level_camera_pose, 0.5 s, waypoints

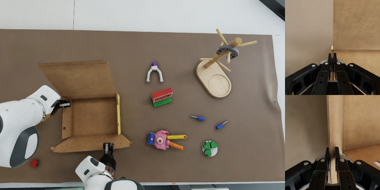R -125 686 -131, -3 93 36, -4 -37 93, 11. L -345 667 70, -2 97 25, 100 0 6, 6. Camera 751, 2 99 15, 100 -2 0
R469672217497593536496463593011 L414667267498597525600500506006

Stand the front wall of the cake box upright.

R469668224500600505494495600008 L414667267498597525600500506000
